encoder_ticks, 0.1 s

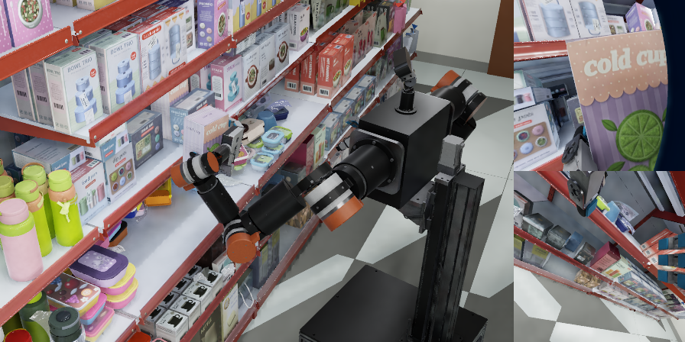R joints 115 -87 20 36 -64 -105 -14, 566 -491 -278, 69 14 -71, -15 99 5, 141, tips -102 -34 150, -164 -200 127, -135 -219 125, -105 -237 123. L joints -128 -56 -121 102 -104 -110 -52, 579 446 123, 96 27 8, 24 -93 28, 114, tips -103 40 146, -142 182 139, -109 193 139, -75 200 139. Torso joints 490. Base. Head 30 30. Camera -808 1922 1256, 52 -67 -52, -79 -61 0
3352,1062,2281,2459,1319,852,1889,141,-102,-34,150,-164,-200,127,-135,-219,125,-105,-237,123,592,1413,668,3208,862,800,1455,114,-103,40,146,-142,182,139,-109,193,139,-75,200,139,490,0,0,2048,2389,2389

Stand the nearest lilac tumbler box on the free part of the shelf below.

3352,1062,2281,2459,1319,852,1889,142,-102,-34,150,-164,-200,127,-135,-219,125,-105,-237,123,652,1433,688,3179,830,849,1536,107,-102,41,146,-142,183,139,-109,193,139,-76,201,139,490,0,0,2048,2388,2389
